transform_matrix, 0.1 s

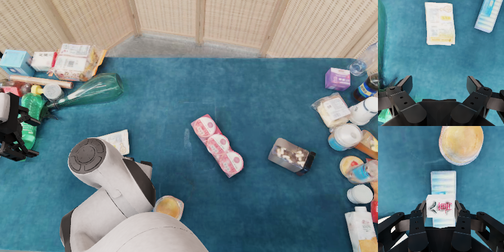R 337 178 87, 0 0 -100, -100 5 0, 40. L 427 448 174, 7 -24 -97, -96 -29 0, 85. Camera 229 -21 845, 39 6 -92, 11 -99 -2
right matrix: -0.055 -0.998 0.004 0.337 -0.998 0.055 0.001 0.178 -0.001 -0.004 -1.000 0.087; gripper: 0.040
left matrix: 0.282 -0.957 0.072 0.427 -0.926 -0.291 -0.241 0.448 0.251 0.001 -0.968 0.174; gripper: 0.085

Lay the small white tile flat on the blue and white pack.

right matrix: -0.051 -0.999 0.005 0.335 -0.999 0.051 -0.006 0.191 0.006 -0.005 -1.000 0.086; gripper: 0.000
left matrix: 0.282 -0.957 0.072 0.427 -0.926 -0.291 -0.239 0.448 0.249 0.001 -0.968 0.174
